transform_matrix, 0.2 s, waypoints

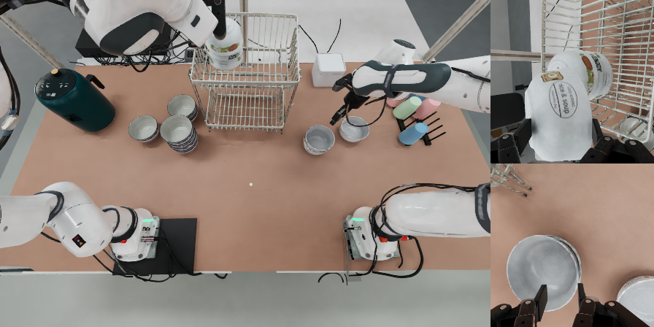R 444 -391 172, -11 20 -97, 63 -74 -23, 40. L 508 145 577, 71 -5 -70, -70 1 -71, 73. Camera -55 18 936, 36 1 -93, -1 -100 -2
right matrix: 0.765 0.633 -0.114 0.444 0.642 -0.740 0.200 -0.391 0.042 -0.226 -0.973 0.172; gripper: 0.040
left matrix: -0.039 -0.704 0.709 0.508 -0.999 0.008 -0.048 0.145 0.028 -0.710 -0.704 0.577; gripper: 0.073

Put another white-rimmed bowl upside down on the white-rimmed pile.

right matrix: 0.756 0.641 -0.134 0.450 0.655 -0.740 0.153 -0.399 -0.001 -0.203 -0.979 0.149
left matrix: -0.109 -0.635 0.765 0.544 -0.994 0.067 -0.086 0.130 0.003 -0.770 -0.638 0.565; gripper: 0.033
